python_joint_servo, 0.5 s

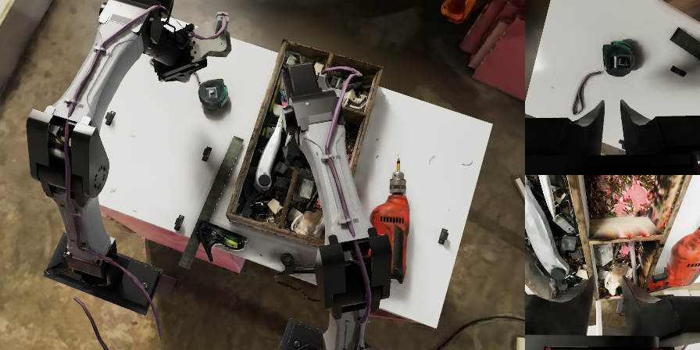R joints 31 117 105 -77 9 28, 318 -72 114, 9 -12 -99, 5 -99 13, 36. L joints 3 116 101 -64 25 62, 421 230 115, 21 -41 -89, -88 -47 1, 21. Camera 55 -72 1112, 22 8 -97, 35 -94 0
right.servo_j([0.540, 2.049, 1.829, -1.339, 0.154, 0.482])
right.gripper.move(0.036)
left.servo_j([0.056, 2.019, 1.767, -1.115, 0.439, 1.087])
left.gripper.move(0.021)

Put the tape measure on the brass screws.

right.servo_j([0.507, 1.996, 1.692, -1.315, 0.243, 0.418])
right.gripper.move(0.035)
